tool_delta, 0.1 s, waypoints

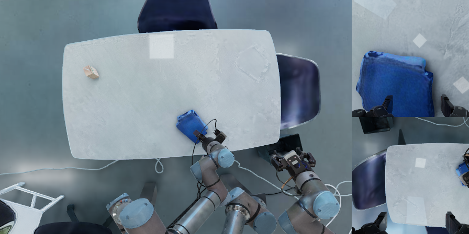R 459 1121 -130, -5 88 47, -99 1 -12, 87. L 152 1505 -99, -29 92 26, 68 39 -63, 75. Camera 2284, 2 100 0, 100 -2 0

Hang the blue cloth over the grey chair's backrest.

L492472449500500499499
